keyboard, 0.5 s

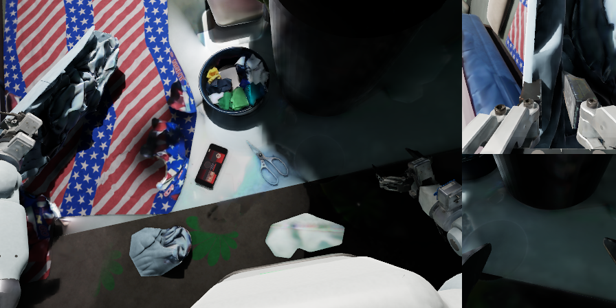R 315 946 189, -33 61 72, 90 -1 43, 101. L -719 832 330, -28 57 77, 50 77 -39, 18. Camera 1157, -13 97 22, 99 14 0

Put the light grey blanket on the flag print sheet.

L> d70 f44 s49 i3 j4 x18
